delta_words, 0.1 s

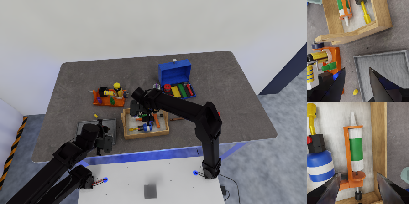R -40 778 441, -12 95 27, -3 -28 96, 51. L -231 747 314, 25 71 65, -12 69 -71, 33. Camera 881, 0 83 55, 100 1 0

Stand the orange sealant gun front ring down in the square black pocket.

R left 16 down 25 tipnear 1 ccw 3 tipright 7 close 1 L right 13 up 9 tipaway 8 ccw 1 tipleft 1 open 1
